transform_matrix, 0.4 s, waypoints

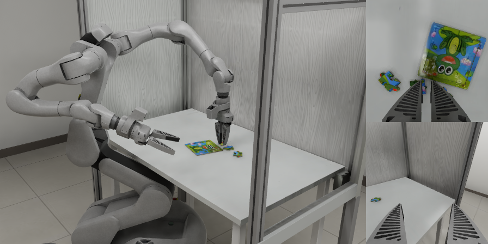R 361 -270 187, 94 -2 -34, -2 -100 1, 119. L 549 148 36, 3 1 -100, -73 69 -2, 21. Camera 548 -1704 814, -10 93 -34, 99 11 0
right matrix: 0.339 -0.018 0.941 0.361 0.004 -1.000 -0.021 -0.270 0.941 0.011 -0.339 0.187; gripper: 0.119
left matrix: -0.687 -0.726 0.027 0.549 -0.726 0.688 0.006 0.148 -0.023 -0.016 -1.000 0.036; gripper: 0.021

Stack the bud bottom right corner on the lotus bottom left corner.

left matrix: -0.841 -0.541 0.028 0.475 -0.541 0.841 0.010 0.106 -0.029 -0.007 -1.000 0.035; gripper: 0.022
